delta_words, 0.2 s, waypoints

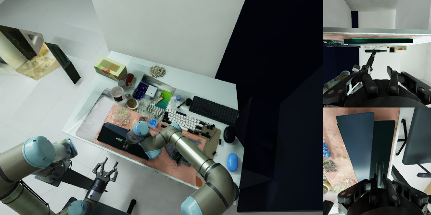R -216 1220 395, -39 92 6, -38 -10 -92, 20. L -288 1169 267, 37 0 93, -93 0 37, 60. Camera 1307, 0 88 47, 100 0 0

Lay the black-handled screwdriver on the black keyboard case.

R left 1 down 2 near 2 tipaway 0 close 20 L right 0 close 1
